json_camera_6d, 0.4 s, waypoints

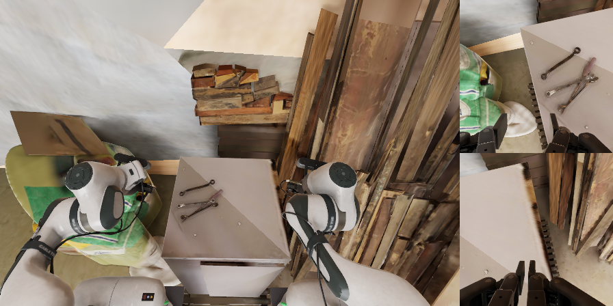R 275 161 868, -2 30 95, 97 24 -5, 10. L -337 136 853, 7 23 97, 97 23 -13, 56. Camera 1107, 3 -63 -78
{"right": {"position": [0.275, 0.161, 0.868], "rotation": [0.242, -0.923, 0.298, 0.970, 0.237, -0.054], "gripper": 0.010}, "left": {"position": [-0.337, 0.136, 0.853], "rotation": [0.251, -0.946, 0.203, 0.965, 0.228, -0.127], "gripper": 0.056}}

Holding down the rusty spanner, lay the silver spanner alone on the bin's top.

{"right": {"position": [0.218, 0.161, 0.905], "rotation": [0.376, -0.851, 0.366, 0.926, 0.359, -0.118], "gripper": 0.000}, "left": {"position": [-0.319, 0.143, 0.891], "rotation": [0.420, -0.888, 0.186, 0.897, 0.376, -0.231], "gripper": 0.055}}
